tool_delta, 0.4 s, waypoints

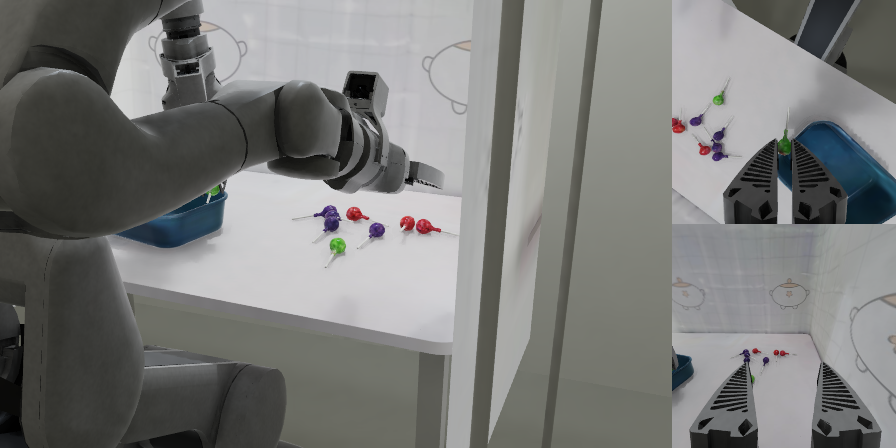R 80 288 1008, 32 38 87, 94 1 -35, 119. L -200 356 1189, 12 99 4, -98 12 -16, 23. Camera 454, 0 33 94, 100 0 0

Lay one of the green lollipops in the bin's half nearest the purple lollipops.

R500500500500500500499 L453546522499493549489
